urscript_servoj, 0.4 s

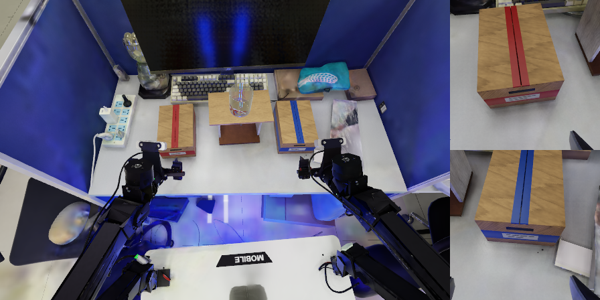R joints 17 54 38 -20 11 9, 308 -250 171, 78 4 -62, 5 -100 0, 84. L joints -16 60 42 -16 -9 -2, 335 235 189, 81 -10 -58, -15 -99 -3, 84. Camera 36 48 833, 44 -2 -90, -7 -100 -2
servoj([0.2931, 0.9446, 0.6602, -0.3574, 0.1833, 0.1487]) # right
rq_move(14) # right
servoj([-0.2875, 1.0448, 0.7410, -0.2778, -0.1544, -0.0396]) # left
rq_move(13) # left

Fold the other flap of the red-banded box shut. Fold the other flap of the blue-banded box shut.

servoj([0.2908, 0.9162, 0.6938, -0.3792, 0.2038, 0.1529]) # right
rq_move(0) # right
servoj([-0.2824, 1.0152, 0.7485, -0.3091, -0.1213, -0.0475]) # left
rq_move(1) # left
